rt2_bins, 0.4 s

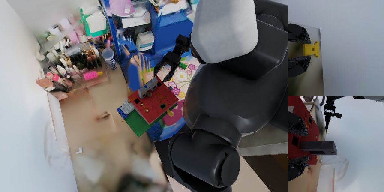R 255 -93 128, 7 100 1, 100 -7 -1, 47. L 105 626 28, 68 69 -26, 71 -70 0, 27. Camera 111 304 1000, 17 -30 -94, -86 -51 0

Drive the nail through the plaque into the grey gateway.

0 128 128 128 128 128 128 123 189 91 139 160 162 99 255
